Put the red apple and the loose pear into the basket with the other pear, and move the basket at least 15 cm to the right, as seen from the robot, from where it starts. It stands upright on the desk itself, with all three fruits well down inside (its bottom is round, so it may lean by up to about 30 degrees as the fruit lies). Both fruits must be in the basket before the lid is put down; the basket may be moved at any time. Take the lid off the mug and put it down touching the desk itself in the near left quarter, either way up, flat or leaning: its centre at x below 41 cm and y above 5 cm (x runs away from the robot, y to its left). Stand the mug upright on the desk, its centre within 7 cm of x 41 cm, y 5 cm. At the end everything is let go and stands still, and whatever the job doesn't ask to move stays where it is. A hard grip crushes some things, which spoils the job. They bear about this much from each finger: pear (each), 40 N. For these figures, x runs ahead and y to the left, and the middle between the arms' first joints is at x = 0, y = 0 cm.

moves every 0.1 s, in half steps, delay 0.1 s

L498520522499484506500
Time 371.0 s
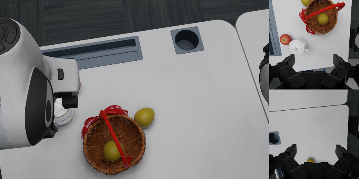C567 R579679327498600503508504400085e590598207 L456679314500600502509502400085e466598195

L498540544497466510500
L494576582495450516500
L490610610488442517500
L486632633484444517500
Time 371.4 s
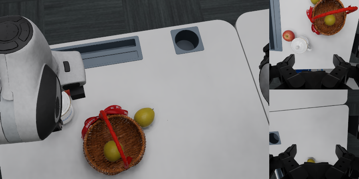C567 R579679327498600503508504400085e590598207 L457683320495600504526505403085e467595202

L486644649483448514500
L486648655483452512500
L488648656483452510500
L488652648485454509500
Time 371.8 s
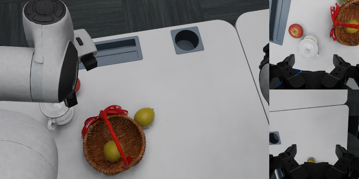C567 R579679327498600503508504400085e590598207 L455702338487599496550503414085e466590232

L487652639487458507500
L487646615489464505500
L485636593491472505500
L484608563493480505500
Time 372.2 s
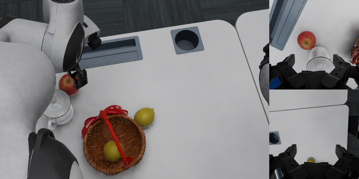C567 R579679327498600503508504400085e590598207 L455724356486598488567500426085e459596264

L482582539496488504500
L486546521498494504500
L489520511
L493504507
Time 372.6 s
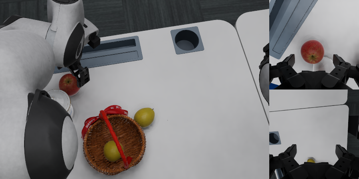C567 R579679327498600503508504400085e590598207 L453737362487598484571498430085e456604277

L493500505
L494500503
L496502502
hold
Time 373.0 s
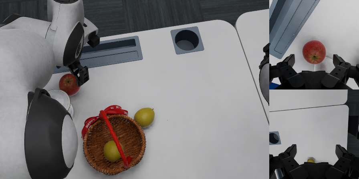C567 R579679327498600503508504400085e590598207 L453737363486598484572499430085e456604277

hold
hold
hold
hold
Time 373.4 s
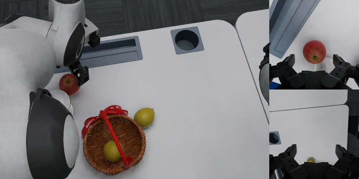C567 R579679327498600503508504400085e590598207 L453737363485598484572500430085e456604277

hold
L497520494
L493540489
L491556485
L492568483
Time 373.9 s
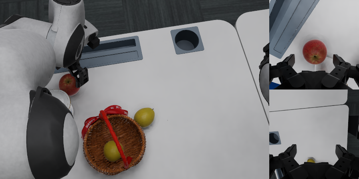C567 R579679327498600503508504400085e590598207 L452739362484597484572500430085e456605279

L494564483
L496554484
L497540488
L499532490
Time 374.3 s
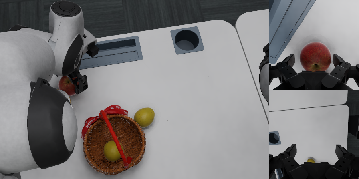C567 R579679327498600503508504400085e590598207 L450749360485597483572499430085e455609283

L501518490
L503508492
L503502492
L503498494
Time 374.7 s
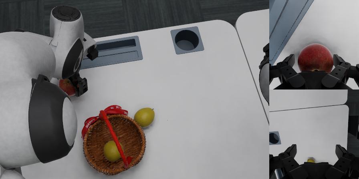C567 R579679327498600503508504400085e590598207 L450752360485597483572499430085e455610285

L503498494
L503498494
L501496492502500500460
L501494492502498500460
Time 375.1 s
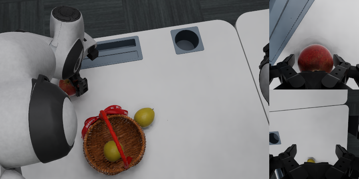C567 R579679327498600503508504400085e590598207 L450752360485597484572499430084e455610285

L501490492502500500460
L498488496502500500460
L498486496502500500460
L498488498500500500460
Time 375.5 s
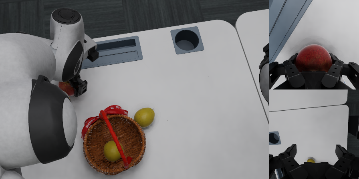C567 R579679327498600503508504400085e590598207 L450753359485598484572500431065e455610284

L504462498500500500460
L512440499
L539410496500502500490
L565390488498504500490
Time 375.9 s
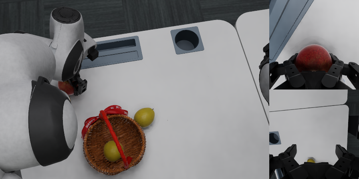C567 R579679327498600503508504400085e590598207 L450750360484598485572501430065e455608282

L607378476498508500490
L638376465496510500490
L660382445496512500490
L667390429496516500490
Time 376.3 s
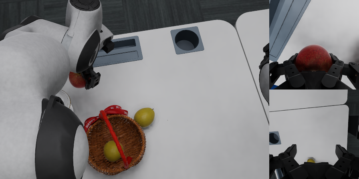C567 R579679327498600503508504400085e590598207 L464735359482597486568502427065e461602274

L660404404496518500490
L647414383496520502490
L620434353496524502490
L598450330496526502490
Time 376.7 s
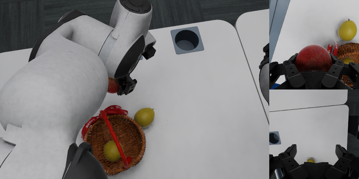C567 R579679327498600503508504400085e590598207 L490722347479597488559503420065e468595260

L556474326498526502490
L524490331498524502490
L500500367500518500490
L489502401500512496490
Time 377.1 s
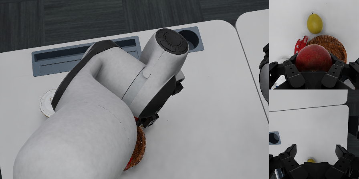C567 R579679327498600503508504400085e590598207 L500720323475596490549503413065e471591243

L491498443501508494490
L497492472499506494490
L505488490499506494490
L510488497499504494490
